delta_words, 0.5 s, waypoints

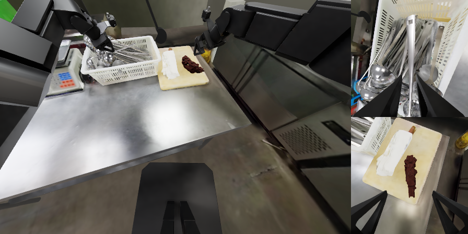R 143 261 549, -31 83 47, 82 -1 57, 99. L -332 260 564, 10 84 53, 51 41 -75, 30. Base. Camera 437, 1 86 50, 100 -1 0

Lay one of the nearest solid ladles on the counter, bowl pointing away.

R right 0 open 1 L right 5 down 2 away 2 tipaway 0 close 1 B500500500
